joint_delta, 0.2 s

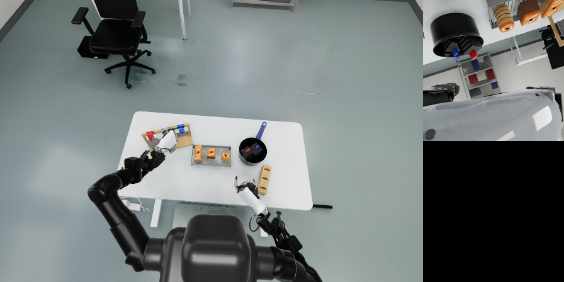R joints -21 -32 75 126 142 -22 -8, 334 -151 195, 88 12 -46, 3 95 30, 81, tips -50 85 194, -51 195 179, -63 128 153, -84 130 144, -104 131 134. L joints -102 41 48 -85 130 9 21, 552 281 146, 47 31 -82, 53 -85 -1, 33, tips 39 124 192, 44 184 194, 56 130 159, 76 134 150, 96 137 141. Camera 67 10 1147, 43 2 -90, 7 -100 2

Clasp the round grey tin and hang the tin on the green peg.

R500500500500500500500499t500500500i500501500 L502485515522487520498467t500500500i500500500
